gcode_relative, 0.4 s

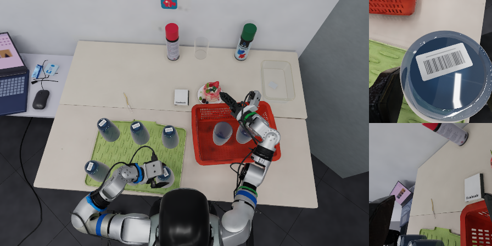R 453 -141 248, 79 58 -23, 12 -50 -86, 81. L 187 80 128, 16 -73 -66, -98 -22 1, 64. Camera 20 8 1015, 39 0 -92, 2 -100 0

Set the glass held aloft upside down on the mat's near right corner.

T1 G91 G1 X0.0 Y0.0 Z0.0 A0.0 B0.0 C0.0 S81.6
T2 G91 G1 X-1.2 Y0.9 Z-10.4 A0.0 B0.0 C0.0 S47.8
